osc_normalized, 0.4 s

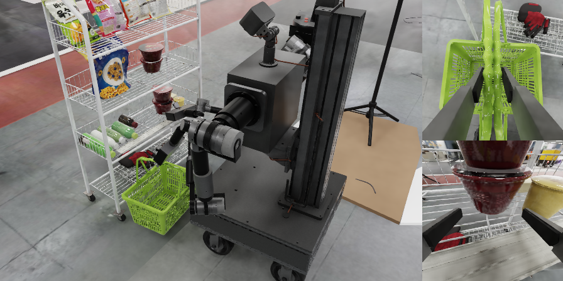R 742 -281 410, 88 -33 -35, -35 -94 1, 82. L 515 123 393, 49 3 -87, 7 -100 1, 22. Base. Camera -425 1234 1505, 42 -71 -56, -86 -51 0

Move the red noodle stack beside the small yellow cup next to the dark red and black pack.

[0.152, -0.051, -0.103, 0.002, 0.028, 0.002, -1.00, 0.000, 0.000, 0.000, 0.000, 0.000, 0.000, 0.61, 0.000, 0.000, 0.000]
